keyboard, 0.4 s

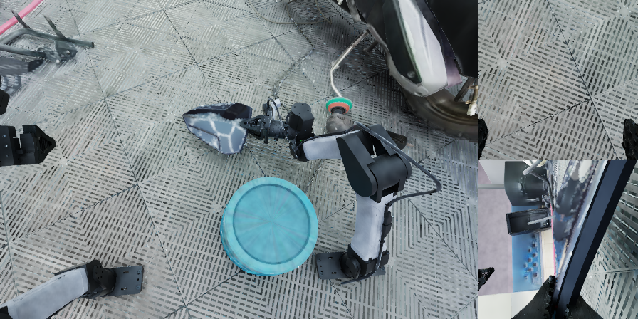R 40 639 394, -97 13 21, 12 99 -4, 7. L -407 415 199, -5 87 49, 100 1 8, 94. Camera 744, 4 92 39, 100 -4 0

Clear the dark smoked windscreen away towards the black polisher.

R> d40 r60 s19 e4 x7
